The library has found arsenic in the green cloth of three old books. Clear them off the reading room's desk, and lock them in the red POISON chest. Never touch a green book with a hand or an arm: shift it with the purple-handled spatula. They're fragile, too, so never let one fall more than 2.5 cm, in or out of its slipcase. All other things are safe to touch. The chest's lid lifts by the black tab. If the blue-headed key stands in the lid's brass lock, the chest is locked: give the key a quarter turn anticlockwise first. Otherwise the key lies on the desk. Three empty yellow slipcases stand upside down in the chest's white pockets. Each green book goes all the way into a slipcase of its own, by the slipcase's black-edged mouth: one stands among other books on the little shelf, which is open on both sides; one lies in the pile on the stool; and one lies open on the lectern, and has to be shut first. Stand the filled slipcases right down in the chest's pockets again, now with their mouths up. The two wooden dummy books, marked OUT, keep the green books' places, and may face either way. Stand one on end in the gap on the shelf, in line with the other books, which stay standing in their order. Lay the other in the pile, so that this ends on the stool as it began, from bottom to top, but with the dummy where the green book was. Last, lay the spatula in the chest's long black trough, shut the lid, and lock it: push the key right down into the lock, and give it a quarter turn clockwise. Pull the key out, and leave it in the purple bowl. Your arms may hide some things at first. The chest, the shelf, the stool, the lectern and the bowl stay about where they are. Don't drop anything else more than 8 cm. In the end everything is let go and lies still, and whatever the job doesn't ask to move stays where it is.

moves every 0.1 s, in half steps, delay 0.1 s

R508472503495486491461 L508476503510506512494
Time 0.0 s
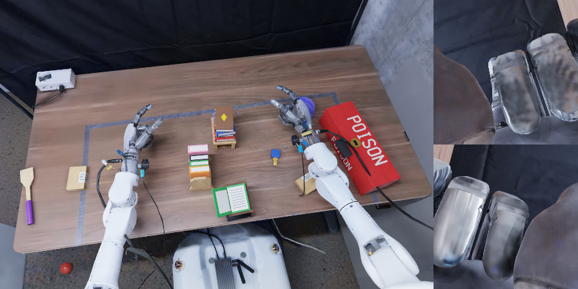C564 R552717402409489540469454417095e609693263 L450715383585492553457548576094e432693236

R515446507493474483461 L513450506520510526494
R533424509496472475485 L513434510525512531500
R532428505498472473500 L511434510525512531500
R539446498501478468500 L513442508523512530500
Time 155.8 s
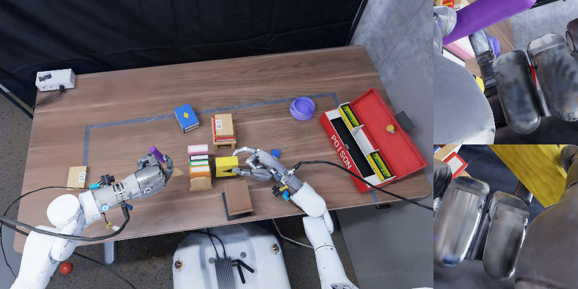C564 R515726343402517492509500400028e581705237 L458701338504530595594465507013e401661205

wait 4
R498500500 L506500501502500500490
R496500499 L512500502504502499490
R496500499 L516500501505504495490
R496500499500502500490 L516498501505504495490
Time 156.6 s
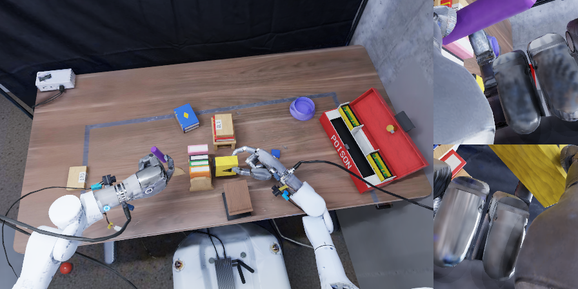C564 R515725343402517492509500400028e581705237 L460701337506528596593464505013e402662206

R496500499 L513500504505504497490
R496502497 L513500504505504497490
R498504498 L508500503
R498504500498500498490 L508498503e495490507
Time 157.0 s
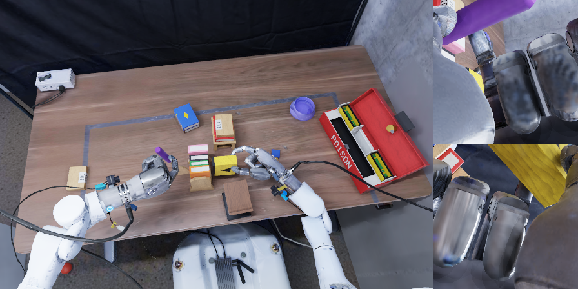C564 R514725343402517492508501400028e580705236 L462701338508526596593462502013e403664207

R498504500 L512498502e493488507
R498502498 L514500500
R496502497 L518498501
L518498501
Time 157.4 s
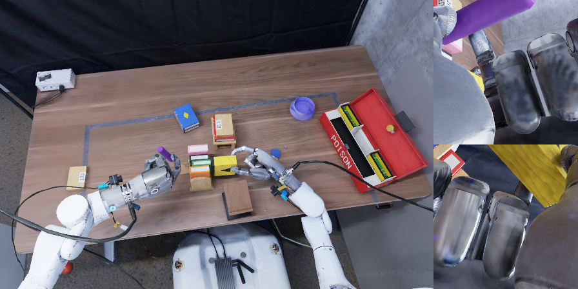C564 R514725343402518492508500400028e580705236 L465701338508526596592462502013e402663207

L518500501
R498500500500502498490 L518500501
L518500501
L518498501
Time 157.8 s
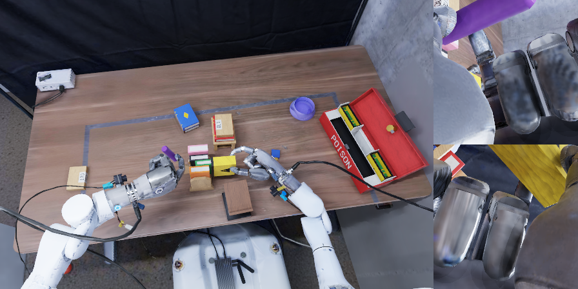C564 R513725343402518493507500400028e580705235 L467701339508526596592462502013e402664208

L518498501
R498500502 L518498501
L518498501
L518498501
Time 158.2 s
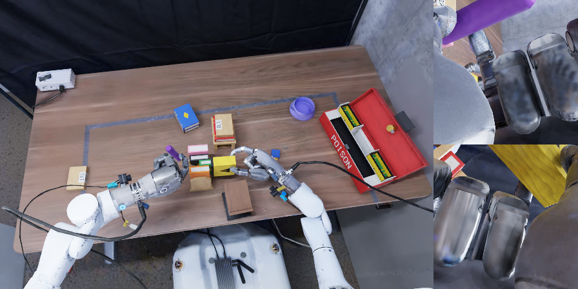C564 R513725343402519493507500400028e580705235 L470701339508526596592462502013e403665209

L514500500
L514500500
L516500501
L518498499
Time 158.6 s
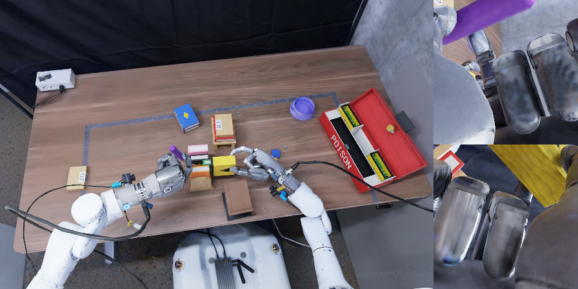C564 R513725343402519493507500400028e580705235 L473701339508526596592462502013e403666209

Re509500495 L518498501
Re511500496 L518498501
L518498501
L518498501
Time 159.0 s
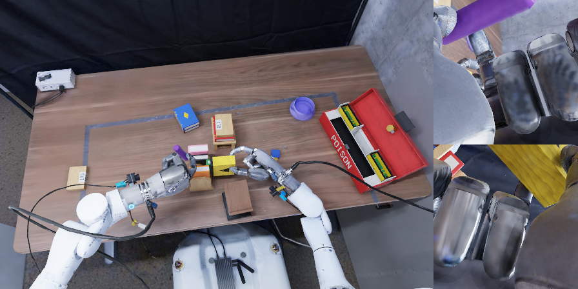C564 R513725343402519493507500400028e580705235 L476701339508526596592462502013e403667210

L518500501
L518498501
L518498501
L518498501
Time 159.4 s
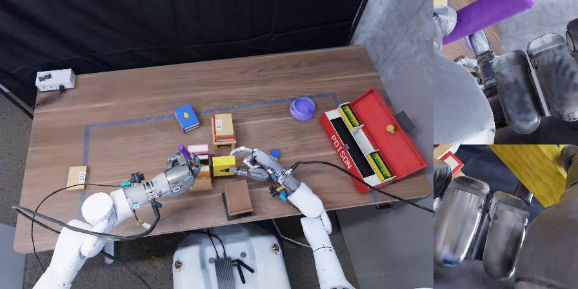C564 R513725343402519493507500400028e581705235 L478701340508526596592462502013e404668211

L518498501
L520498501
L516498501
L508498499
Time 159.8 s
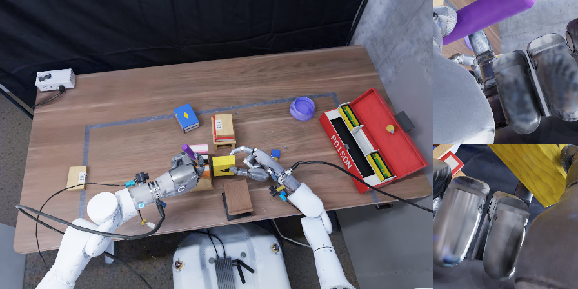C564 R513725343402519493507500400028e581705235 L481701340508526596592462502013e405669212

hold
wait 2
R526500502500502500490
R552498504498502502490
R572494508495506503490
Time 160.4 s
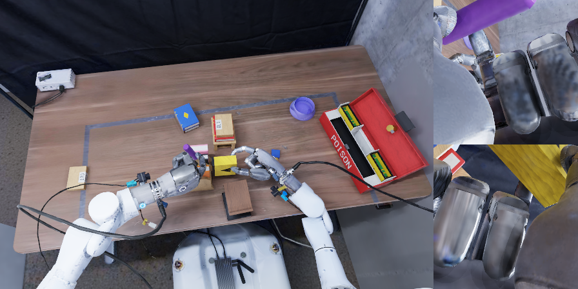C564 R517725344402517494506500400028e582705234 L482701340508526596592462502013e405669212

R573490510495510503490
R563492508495510503490
R565496509493512503490
R569498509491514503490
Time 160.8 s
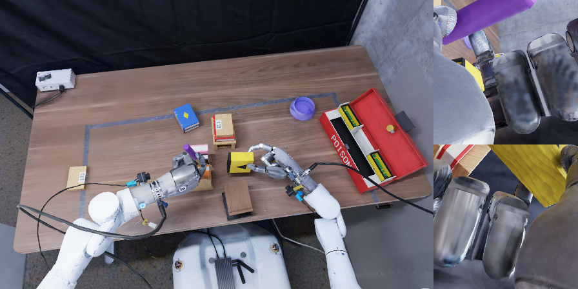C564 R530723346401514500499496400028e586704231 L482701340508526596592462502013e405669212

R575498510491514503490
R554500507496510501490e523496485
R554508507496510499490e524496488
R560514508492510501490
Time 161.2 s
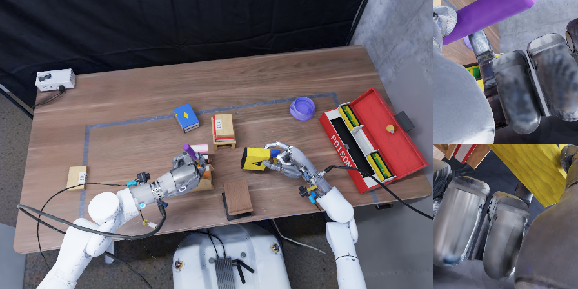C564 R542722348401513507491492401028e590704228 L482701340508526596592462502013e405669212

R573516512492514501490
R553510509494510499490
R554514507494510499490
R563518508494512501490
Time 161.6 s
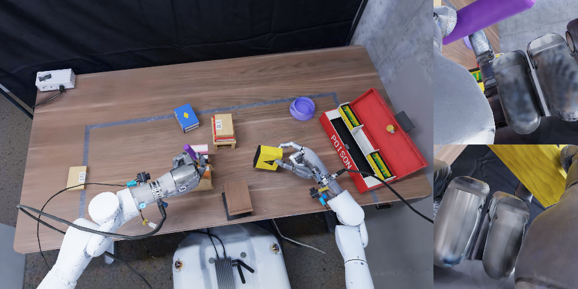C564 R554725350402513514484487402028e593703226 L482701340508526596592462502013e405669212

R575522512492514501490
R555518509494510499490
R555516509494510499490
R563518510492512499490
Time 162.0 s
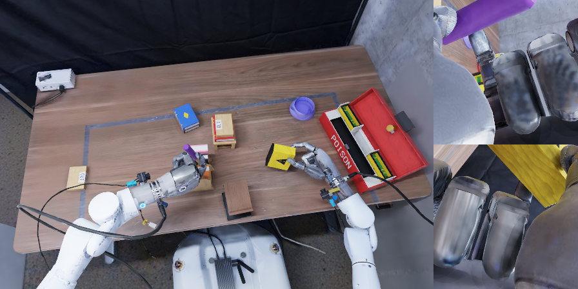C564 R564728351403513520478483404028e595703225 L482701340508526596592462502013e405669212

R575522512490516498490
R554516507494512497490
R548520506494510497490e520496499
R547528508494508497490e522496504
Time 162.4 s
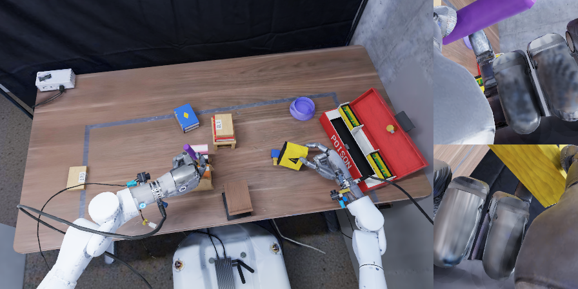C564 R576731353405515528469478407028e597702224 L482701340508526596592462502013e405669212

R542530505494506497490
R524532504495504493490
R513528504495502491490
R506522503497500493490
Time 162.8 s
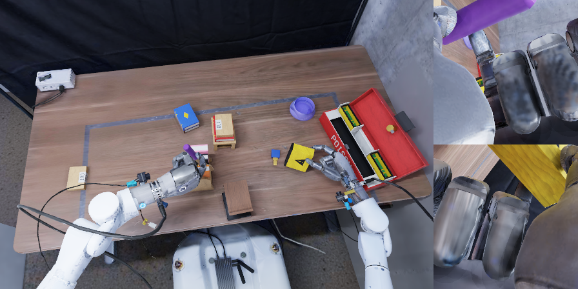C564 R582738354407521531465476410028e601701225 L482701340508526596592462502013e405669212

R504512503494496485490
R502514500490492474490
R503510496487490466490
R501508494486490463490
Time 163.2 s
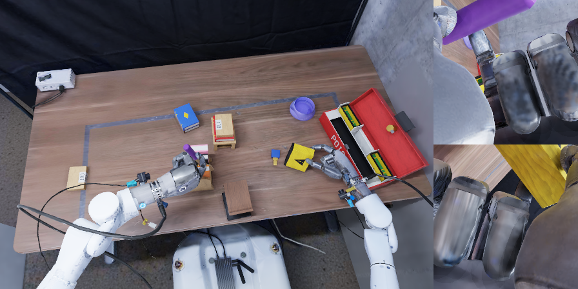C564 R583739355410536526465477409028e604700224 L482701340508526596592462502013e405669212

R501508494486490461490
R499508492488488462490
R499508492490484464490
R499508494492482464490
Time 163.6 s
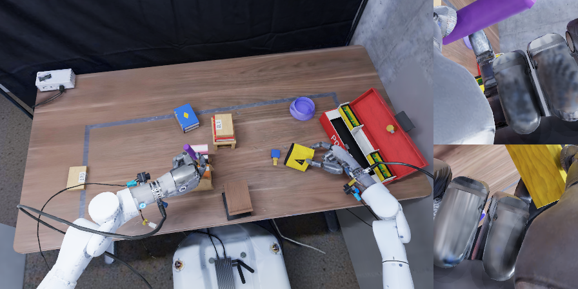C564 R583739355421560515467480408028e611697223 L482701340508526596592462502013e405669212

R499508496496478465490
R499508496498476465490
R498508498497474467490
R496508497499472469490e546474538
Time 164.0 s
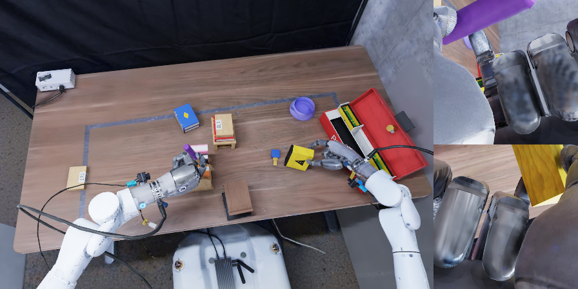C564 R583739355434575505476485404028e617694226 L482701340508526596592462502013e405669212

R496508499501470470490e546472542
R496508499501470470490
R498508500501470472490
R498508502503470472490
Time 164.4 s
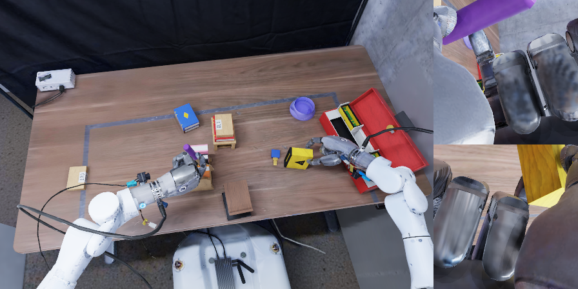C564 R583739355451587494493490401028e626689234 L482701340508526596592462502013e405669212

R500506502506468475490
R498506502506468475490
R500506502506468479490
R499504504507466481490
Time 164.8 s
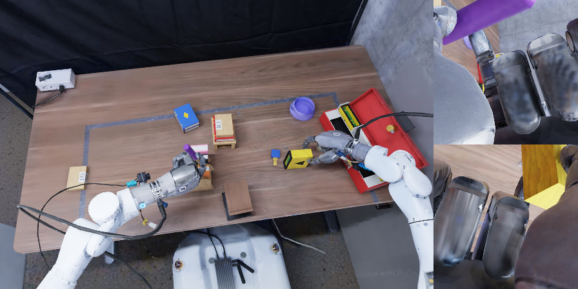C564 R582739355469595490514494401028e630684243 L482701340508526596592462502013e405669212

R501502506508464489490
R501500508507462495490
R502498511504462499490
R504496513506462501490
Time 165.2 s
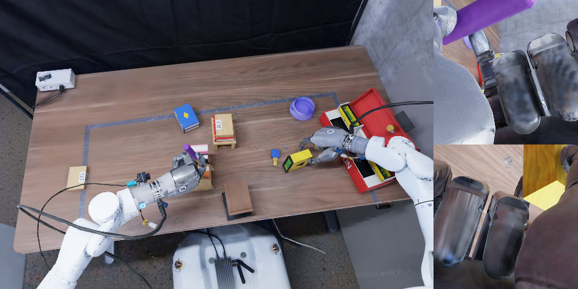C564 R581739355479597488543498410028e632679256 L482701340508526596592462502013e405669212

R504498513504478501490
R504498513
R501498506
hold
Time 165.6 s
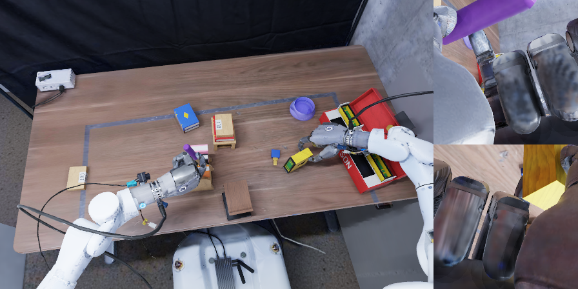C564 R581739357479597487552500414028e631676265 L482701340508526596592462502013e405669212

hold
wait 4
R500500500500500500531
R500500500500500500531
R500500500500500500523
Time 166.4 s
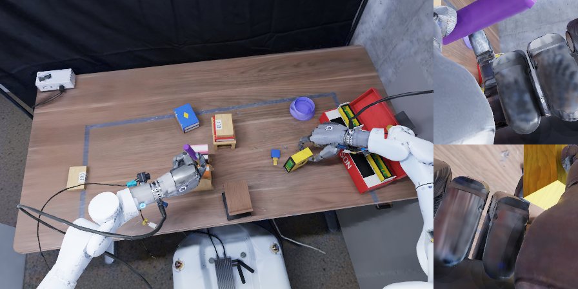C564 R581738357479597487552500414039e631676265 L482701340508526596592462502013e405669212

hold
hold
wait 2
R502496500
R504490503
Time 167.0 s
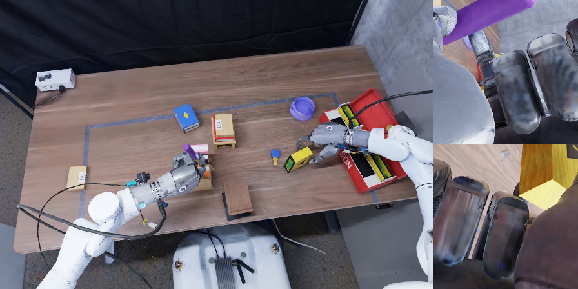C564 R582738357480597487552500414052e631676264 L482701340508526596592462502013e405669212

R494486497504500499500
R485484493511498496500
R465496478518496489500
R450506470523494482500
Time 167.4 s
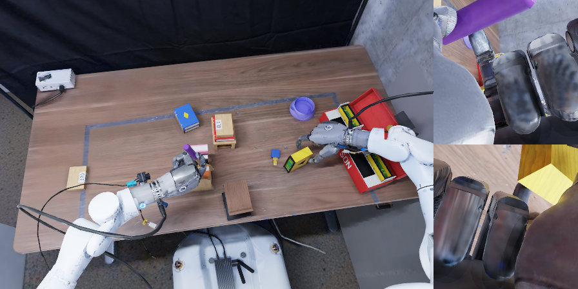C564 R580736357483598492552503415052e632676261 L482701340508526596592462502013e405669212

R445508465526496476500
R455504468525498472500
R464498474525500470500
R469496479523502469500
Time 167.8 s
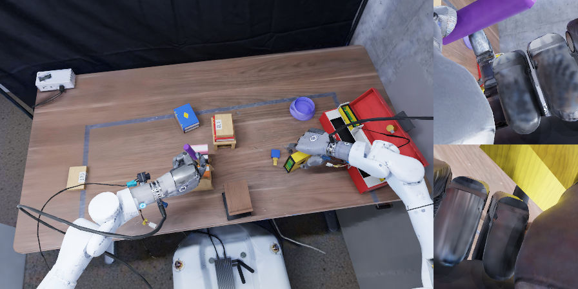C564 R572738353502599510554507416052e632681248 L482701340508526596592462502013e405669212

R471498481521502469500
R472500483519502469500
R472502483519502469500
R474504484519502469500
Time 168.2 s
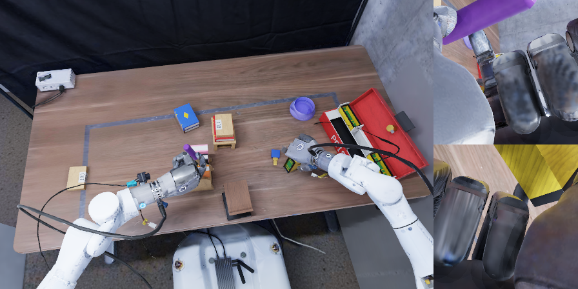C564 R570737351530592527553508416052e630685241 L482701340508526596592462502013e405669212

R475506482517502468500
R474508484516502466500
R474510486516502466500
R473510490517502468500
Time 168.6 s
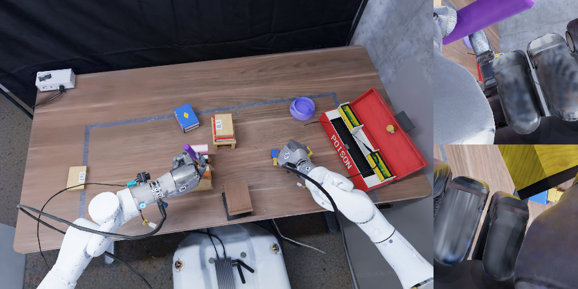C564 R568738350553576537552505414052e625689240 L482701340508526596592462502013e405669212

R476512488515502468500
R476514488515502468500e469520515
R477516490516502466500
R479520491514502466500
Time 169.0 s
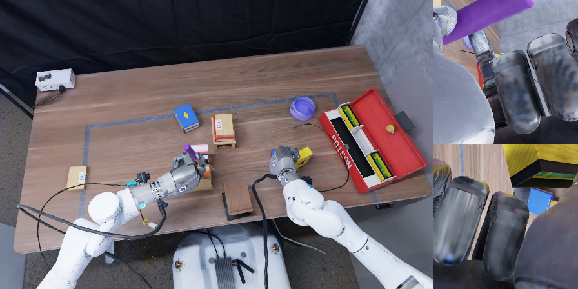C564 R567739349569558543550504413052e620693241 L482701340508526596592462502013e405669212

R481524491514502466500
R485522493514502466500
R493522495508500477500
R498518500502500488500e476514486
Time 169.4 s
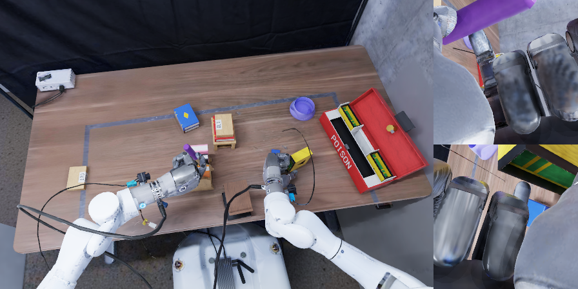C564 R566743349582534546549501413052e612697243 L482701340508526596592462502013e405669212

R509510506503500492500e481512481
R512512504501502494500
R514512502501502494500
R510508504503500494500
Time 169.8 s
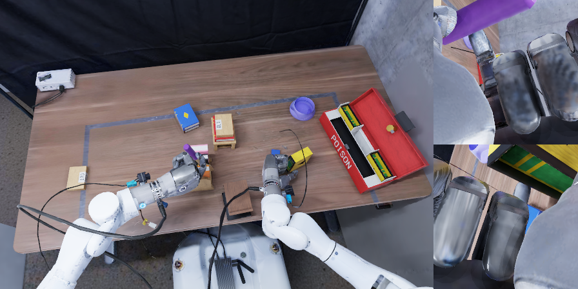C564 R568744350584528546548500412052e609699242 L482701340508526596592462502013e405669212

R506506503
R502504500e488506488
Re488506488
R501504496
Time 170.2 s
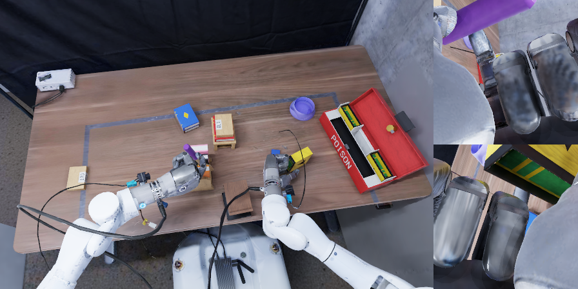C564 R568744351584526547549500413052e609699241 L482701340508526596592462502013e405669212

hold
hold
hold
R500502500500500500460 L472490497
R498500500500500500460 L444480495
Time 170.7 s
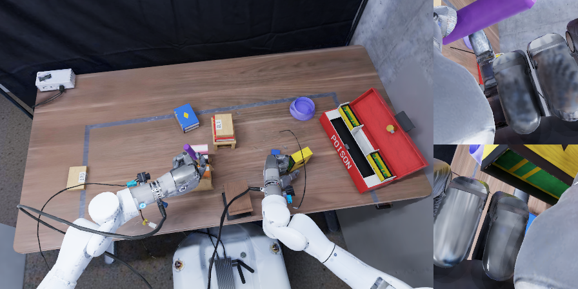C564 R569745350584526547548500413030e609699240 L482700339509526596592461501013e404668211

R500500500500500500471 L432480497
R500500500500500500476 L444468497
R500500500500500498476e486506486 L456450497
R500500500500500498476e485508483 L460440497
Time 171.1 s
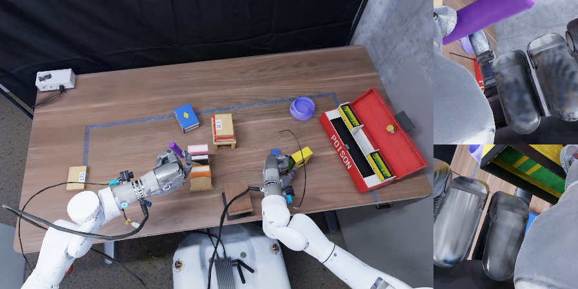C564 R568744351584526547549500413027e608699240 L470692339508526596592461502013e401662209

R502496498 L474436496498500500490
R504488501 L485432495494500499490
R502484502 L490436496e496488501
R506470503502504502490 L518440501488496498490e495494517
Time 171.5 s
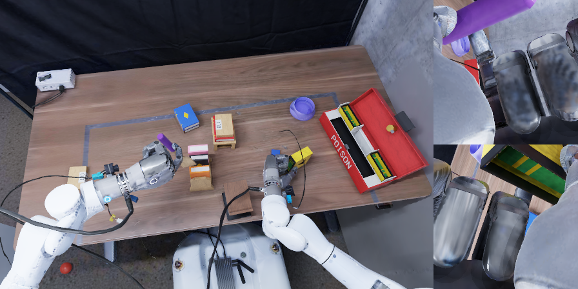C564 R568743350585526547548500412027e607700238 L467680338508529595592461503013e399655209

R510458502503506505490 L548438504479494492490
R519458505508512511490e486506475 L570444505477494492490
R526468504510516514490e481508468 L572462508479494494490e496498564
R528480501508514513490 L564478506481496495490e502518559
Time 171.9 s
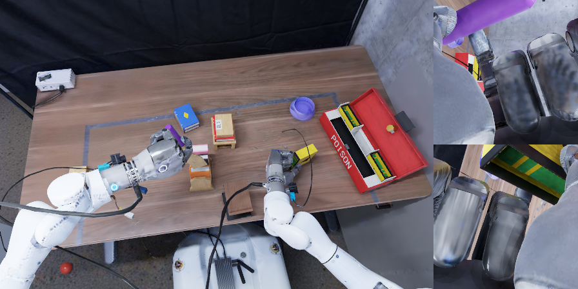C564 R571737351586530541542506409027e606700236 L477674338505546589589457517013e398654216

R532482503510516514490 L568478507483496491490
R534482504511520518490 L571484510481492491490
R532486503510518516490 L566492505481494493490
R532486505508516513490e472508473 L566498505483496491490
